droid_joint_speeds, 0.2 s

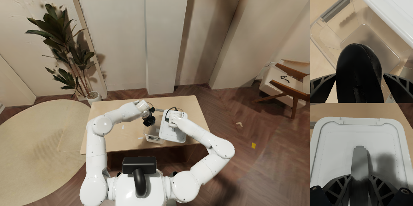R joints 3 -32 -1 -109 149 24 -79, 495 -234 247, 47 -14 -87, -22 -97 4, 24. L joints -27 -83 42 -72 -118 47 -10, 530 -33 218, 22 -23 -95, -81 -59 -5, 70. Camera -129 -52 1206, 65 -2 -76, -1 -100 2

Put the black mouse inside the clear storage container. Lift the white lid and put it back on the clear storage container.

[0.03, 0.69, -0.02, -0.31, -0.10, 0.33, 0.23, 0.91, 0.26, -0.63, -0.09, 0.75, 0.32, 0.04, -0.45, 0.42]
